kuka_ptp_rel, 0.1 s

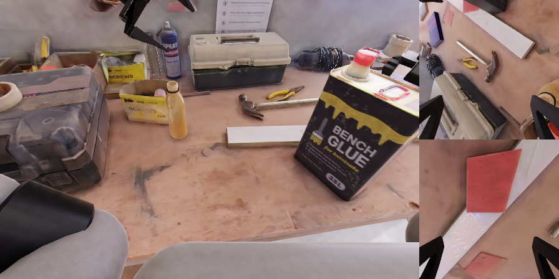R joints 22 144 22 -83 36 -61 -62, 495 -404 150, 3 11 -99, 73 67 10, 89. L joints 26 137 57 -97 69 -51 -67, 507 126 302, 7 -73 -68, -48 57 -67, 89. Torso joints 536. Base. Camera 64 59 439, 70 0 -71, 0 -100 0

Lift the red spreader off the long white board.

R: PTP_REL {A1 1.11, A2 -0.12, A3 0.74, A4 -0.14, A5 -1.57, A6 1.03, A7 1.29}
L: PTP_REL {A1 0.20, A2 0.00, A3 -0.33, A4 0.00, A5 4.53, A6 0.68, A7 -1.53}
L: GRIP(90.0)
